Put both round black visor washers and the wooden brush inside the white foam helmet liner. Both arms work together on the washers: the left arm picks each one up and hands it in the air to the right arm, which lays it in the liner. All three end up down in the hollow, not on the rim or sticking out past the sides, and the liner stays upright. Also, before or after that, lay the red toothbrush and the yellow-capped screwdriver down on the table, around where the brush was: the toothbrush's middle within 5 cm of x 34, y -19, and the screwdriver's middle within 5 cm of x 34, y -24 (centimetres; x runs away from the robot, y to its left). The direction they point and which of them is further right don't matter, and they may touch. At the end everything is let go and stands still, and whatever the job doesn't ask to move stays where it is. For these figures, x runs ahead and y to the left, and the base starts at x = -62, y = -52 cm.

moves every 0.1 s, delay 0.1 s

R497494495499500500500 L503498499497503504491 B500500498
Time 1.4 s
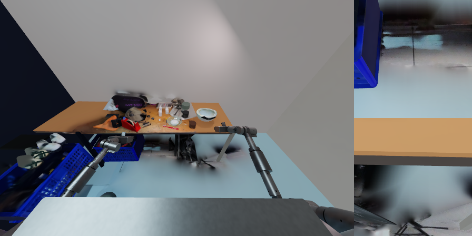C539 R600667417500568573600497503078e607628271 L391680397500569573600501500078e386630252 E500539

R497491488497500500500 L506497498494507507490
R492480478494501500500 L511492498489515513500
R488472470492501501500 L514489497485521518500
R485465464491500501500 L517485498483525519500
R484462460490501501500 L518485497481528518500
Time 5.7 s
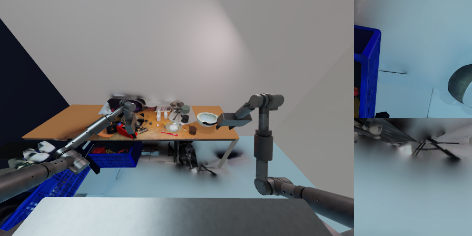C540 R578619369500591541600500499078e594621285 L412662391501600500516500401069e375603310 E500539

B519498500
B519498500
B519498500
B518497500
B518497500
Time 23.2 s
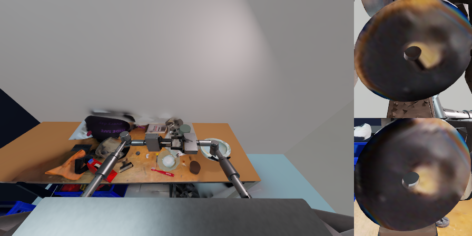C539 R491639357400500500500500600060e578620268 L493639356600499500499400500045e409624267 E500539

R500500500500500500468
R500500500500500500485
R500499500500500500486
R500500500500500500486
R500500500500500500486
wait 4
L500500500500500500518
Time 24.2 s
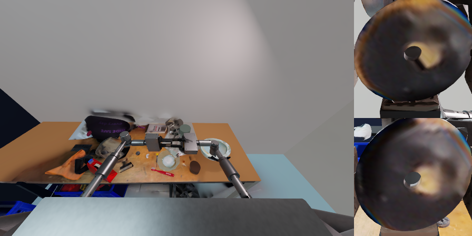C539 R491639357400500500500500600042e578620268 L493639356600499501499400500045e409624267 E500539

L500500500500500500518
L500500500500500500508
hold
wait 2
R509500500 L490500500
R518500500 L481500500
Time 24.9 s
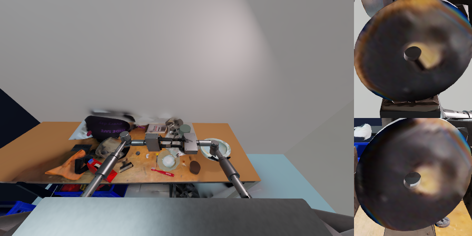C539 R492639356400500500500500600042e580621268 L492639356600499500499400500063e407624267 E500539

R530502502497500497490 L470505503503500505500
R539503503493500493490 L462509506505500510500
R546505507485502485490 L457518512510501520500e464498508
R548507509478503478490 L456525517514502529500e461495513
R549508510477505475490 L454528519515505532500
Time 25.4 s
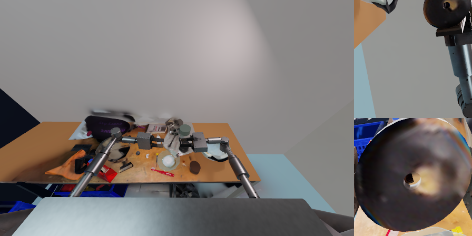C539 R510640358401516500503519598042e588622268 L475645359598521500521403489063e397624269 E500539

R549508510478507475490 L454527519515507532500
R550507510479510475490 L454526520514508532500
R550507511480511475490 L455526519513510532500
R550507511481513476490 L454526519512512532500
R551506512482515475490 L454525520511512532500
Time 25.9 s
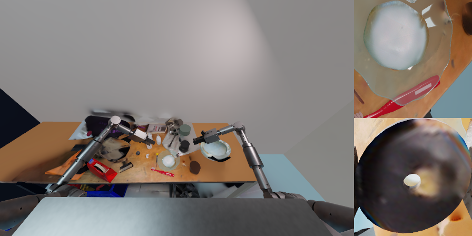C539 R539645364421562500540551576042e602621277 L449661370565576500569441458063e381617283 E500539

R551507511483517475490 L454525521509513532500
R550506511485518475490 L454525520507515532500
R549510509487520475490 L456523519505515531500
R548512509488521475490 L458521518503514529500
R546517506490522475490 L471514514501510520500
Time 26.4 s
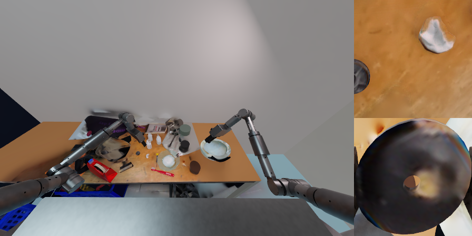C539 R565650369458591500583539539042e610617286 L425674379513599500574490434063e376609296 E500539

R545520505492523475490 L481509510501506513500
R541522502495522477490 L491504505501503506500
R537523501497521479490 L498501501
R526518500498515484490
R516512500499509490490
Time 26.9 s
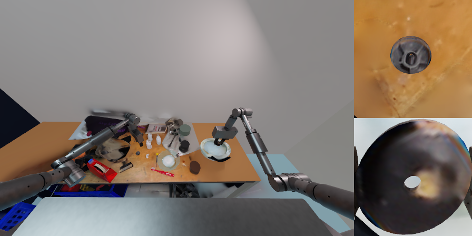C539 R584660370493600500600507502042e612616289 L420677382501600500571499430063e377606301 E500539

R507506500500504495490
R502501500
R500500500
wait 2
R501508500 L496505496
R500516500 L493511493
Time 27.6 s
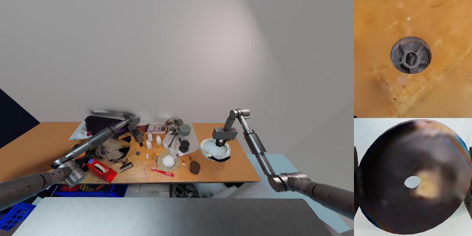C539 R587663371500600500600500496042e611616288 L420677381501600500571499430063e377606301 E500539

R500533499 L486524486
R500546499 L481533482
R500549498 L483539483
R500547499 L488542487
R500535499 L493533493
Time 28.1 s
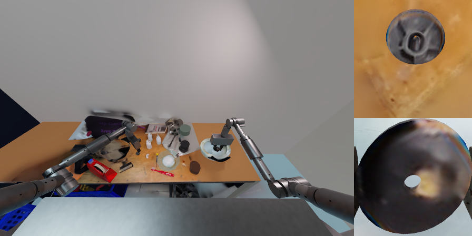C539 R587682371500600500600500496042e610618284 L413691376501600501571500430063e374609293 E500539

R500524499 L498523497
R500518500 L500516499
R500515500 L500513499
R500508499 L500508500
R500502499 L500502500
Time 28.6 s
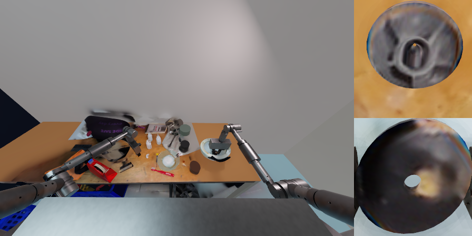C539 R587694370500600500600500496042e609619283 L412702374501600500572499430063e375611291 E500539

hold
hold
hold
R500500500500500500514 L500500500500500501462
R500500500500500500514 L500500500500500501462
R500500500500500500506 L500500500500500500480
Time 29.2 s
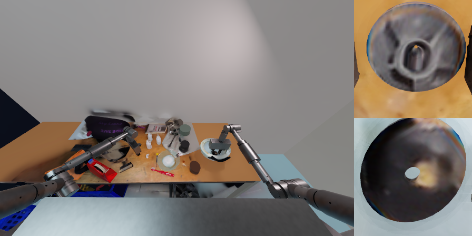C539 R587694370500600500600500496056e609619283 L412703374501600500571500430038e375611292 E500539

L500500500500500500487
L500500500500500500487
L500500500500500500487
R500490500 L501490500
R500480500 L502480500
R500462500 L508466498
R500446501 L514453497
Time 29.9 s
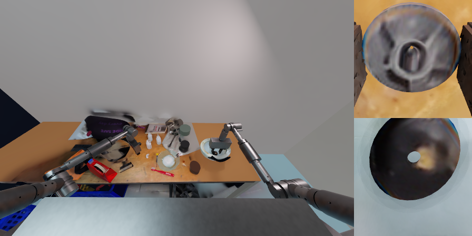C539 R586688370501600499600499497056e609619283 L413697373501600500571500430038e374611291 E500539

R496440501 L526455495499495489490
R492440500 L534460494499489478490
R485455499501495505500 L542466491498486473490
R481469498501490510500 L549470488496486470490
R472478495502482518500 L553471487494486470490
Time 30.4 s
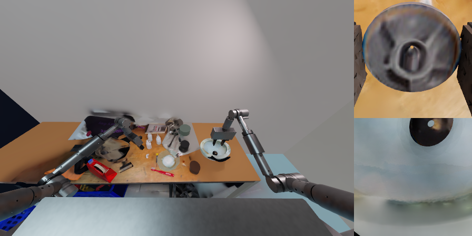C539 R580659369493600500600507505056e609617287 L433673369537593500577469444038e375614285 E500539

R463481494504476525500 L553471488493487470490
R458485493507475527500 L553471488492488470490
R453488492509475527500 L553471487490489470490
R451490491512477527500 L553471487489490470490
R452490491514478527500 L553471488488491471490
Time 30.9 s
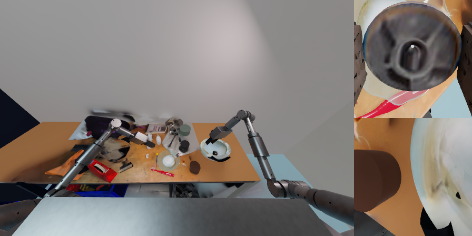C539 R560652366452588500577542548056e608618283 L458659364577564501560428466038e384620275 E500539

R452490490516480527500 L553470488487493471490
R452489491518482527500 L553469488486494470490
R452490491520483527500 L549471489486496471490
R452489491521485527500 L546473489487497473490
R452489491522488527500 L534479493491498481490
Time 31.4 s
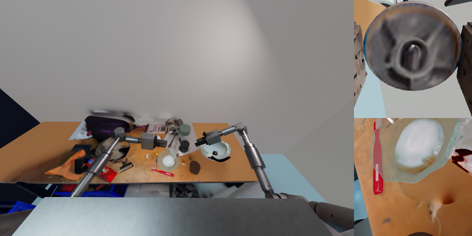C539 R532645361413549500524542588056e599622272 L487642357599511501511401495038e400624268 E500539

R452488491524490527500 L523486495494500488490
R452489491525493527500 L511493498497500494490
R452489492525495527500 L503498500
R453492494518498520500 Le491500501
R454493496511499513500 Le489500502
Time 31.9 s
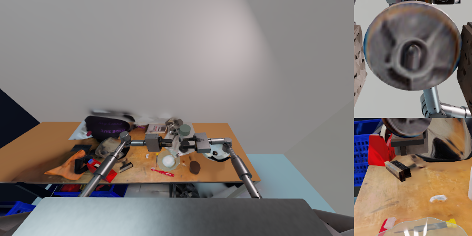C539 R507641357400506500500505600056e587622268 L494638356600499501499400500038e406624266 E500539

R461495497505500506500
R468497499
R474499500
R478499500
R488499500
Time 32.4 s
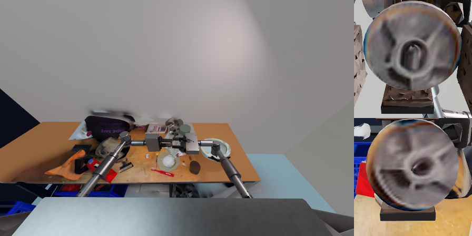C539 R493639357400500501501500600056e579621268 L493639356600499501499400500038e404624267 E500539

R496500499e503501502 Le493500502
Re505501502 Le493500501
hold
hold
hold
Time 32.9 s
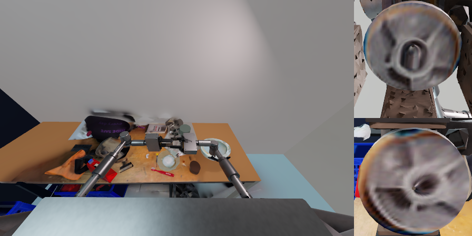C539 R490639357400500500500500600056e579621268 L493638356600499501499400500038e403624267 E500539

R500500500500499500468
R500500500500500500468
R500500501500500500486
R500500500500500500488
R501500500500500500488
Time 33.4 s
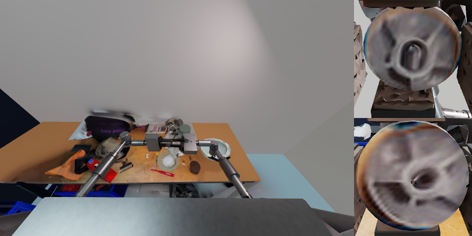C539 R490639357400500500500500600036e579621269 L493638356600499501499400500038e402624267 E500539

R500500500500500500488
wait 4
L500500500500500500527
L500500500500500500527
L500500500500500500514
hold
hold
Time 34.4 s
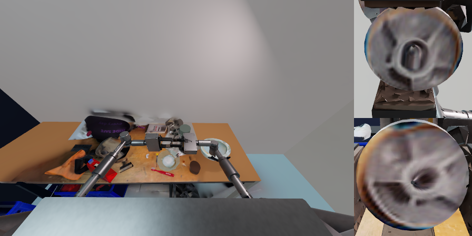C539 R490639357400500500500500600036e580621269 L493638356600499501499400500065e401624267 E500539

hold
R509500500 L489500500
R518500500 L479500500
R528501501497500497490 L466505499504500506500
R535502503494500495490 L458509498507500512500
R540505506487501486490 L452517497513502521500
R541507509479503479490 L450522496518504529500
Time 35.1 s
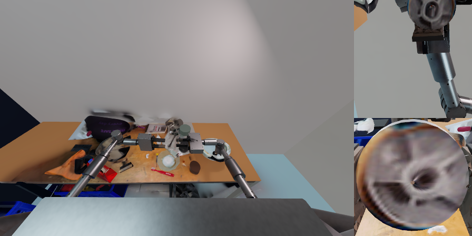C539 R503640357400507500500509600036e585622269 L478641356599512501512401492065e393624265 E500539

R544507511478505476490 L447524496519506532500
R545508510477507475490 L446524495518508532500
R546508511478509475490 L446524495516510532500
R546507512479511475490 L446523495515512532500
R546507512480513475490 L446522495514514532500
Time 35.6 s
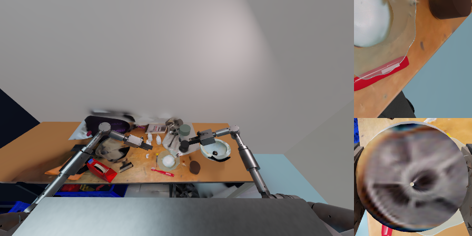C539 R526644363413549500526546585036e599622274 L451654353576565501559431458065e373620266 E500539

R546506512482515475490 L446522495512516531500
R546507511483517474490 L446522496510517531500
R546508511484518474490 L445522496509518532500
R544511510487520475490 L449520496506518530500
R543513508488521475490 L451519496504517529500
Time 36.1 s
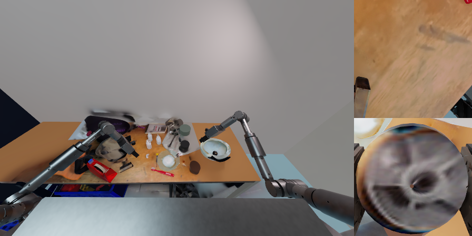C539 R551648369445584500571547552036e607618285 L422666350528596500567481428065e359612272 E500539

R542517505490523475490 L464513498502513521500
R541520505492524475490 L477508499501508514500
R537522503494522477490 L489503500500504506500
R533521502496520478490 L497500500
R524516500498514484490
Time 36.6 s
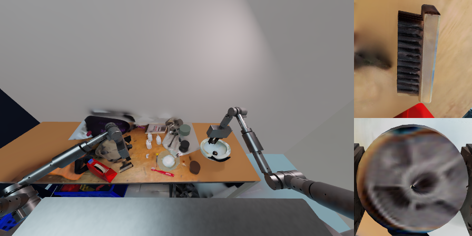C539 R573660371491600500599509504036e609615291 L409671349501600500556500417065e354608277 E500539

R515511500500509490490
R507505500500505495490
R502501499
hold
hold
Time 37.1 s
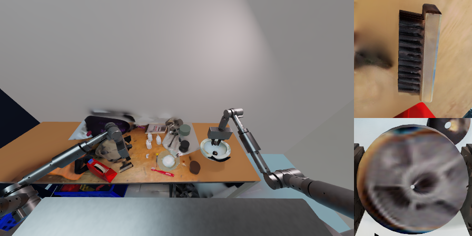C539 R577662371500600500600500496036e608615291 L409671349501600500556500417065e354608277 E500539

hold
R500508500 L498508498
R500516500 L496516495500501500500
R500532500 L492531491500503500500
R499544499 L489543487500504500500
R500546498 L491549488
R500544499 L494551492500501501500
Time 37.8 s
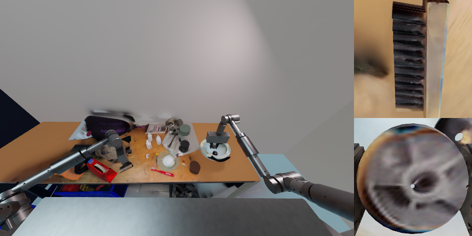C539 R577679371500600500600500496036e607617287 L405687346501600501552500415065e353609271 E500539

R500533499 L498539496
R500523499 L500526498
R500517499 L500518499
R500515499 L501514500
R500508500 L500508500
